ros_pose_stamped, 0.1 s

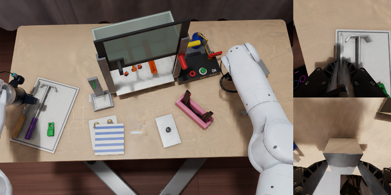R 575 -423 37, 19 -47 -86, 93 36 1, 66. L 518 442 21, 23 -10 -97, -32 -95 2, 15. Camera 174 7 990, 32 -2 -95, -5 -100 0
right_pose: {position: {x: 0.5752, y: -0.4229, z: 0.0373}, orientation: {x: 0.548, y: 0.795, z: -0.145, w: 0.218}}
right_gripper: {position: 0.0660}
left_pose: {position: {x: 0.5183, y: 0.4418, z: 0.0210}, orientation: {x: 0.979, y: -0.161, z: 0.124, w: 0.028}}
left_gripper: {position: 0.0146}

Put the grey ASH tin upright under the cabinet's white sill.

right_pose: {position: {x: 0.5727, y: -0.4229, z: 0.0490}, orientation: {x: 0.549, y: 0.794, z: -0.147, w: 0.214}}
right_gripper: {position: 0.0523}
left_pose: {position: {x: 0.5157, y: 0.4408, z: 0.0341}, orientation: {x: 0.979, y: -0.160, z: 0.124, w: 0.028}}
left_gripper: {position: 0.0144}
